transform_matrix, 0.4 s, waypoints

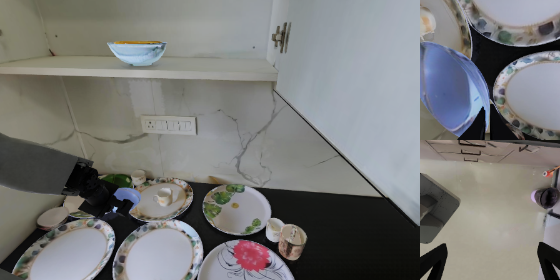R 347 -240 487, 27 -1 -96, 62 -77 18, 89. L 220 661 199, 27 28 -92, -86 -36 -36, 4. Base. Head 45 28. Camera 94 77 715, 63 62 -46, 70 -71 0
right matrix: 0.740 0.616 0.271 0.347 0.642 -0.766 -0.012 -0.240 0.200 0.183 -0.963 0.487; gripper: 0.089
left matrix: 0.434 -0.859 0.270 0.220 -0.890 -0.363 0.277 0.661 -0.140 -0.360 -0.922 0.199; gripper: 0.004
base: 0.000 0.000 0.000
head: 0.781 0.483

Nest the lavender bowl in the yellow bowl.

left matrix: 0.443 -0.843 0.304 0.221 -0.889 -0.372 0.267 0.615 -0.112 -0.388 -0.915 0.331; gripper: 0.000
base: 0.000 0.000 0.001
